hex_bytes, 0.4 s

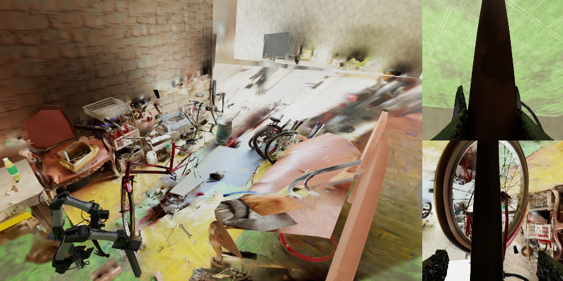R -950 1547 895, 18 53 83, -98 1 21, 69. L -932 1501 957, -9 83 -54, 98 -3 -20, 36. Camera 2013, 0 53 85, 100 0 0

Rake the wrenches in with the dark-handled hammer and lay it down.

8008008008008008004677FE8097FD7FC80080BFFF
